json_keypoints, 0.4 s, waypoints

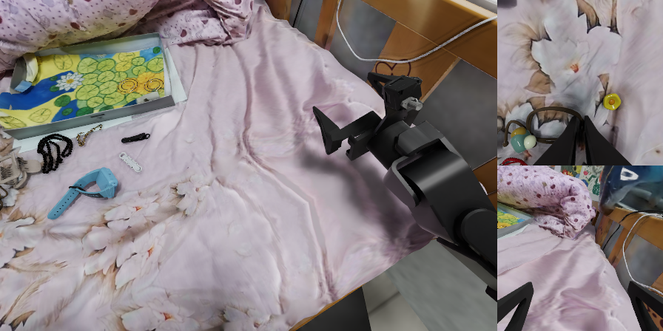R 492 -131 140, 91 42 -5, 41 -85 33, 99. L 305 498 27, -14 -18 -97, -96 27 9, 8. Base. Camera 218 27 401, 48 0 -87, 0 -100 0
{"right": {"points": [383.3, -180.7, 146.4, 467.8, -80.0, 120.6, 516.6, -181.4, 160.0]}, "left": {"points": [322.0, 519.6, 143.6, 291.5, 501.4, 28.2, 318.0, 493.8, 25.7]}, "base": [0.0, 0.0, 0.000]}

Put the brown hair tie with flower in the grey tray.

{"right": {"points": [383.6, -181.0, 146.1, 468.0, -80.2, 120.4, 516.9, -181.7, 159.6]}, "left": {"points": [316.5, 525.1, 165.6, 287.7, 505.9, 50.2, 308.2, 500.3, 48.0]}}
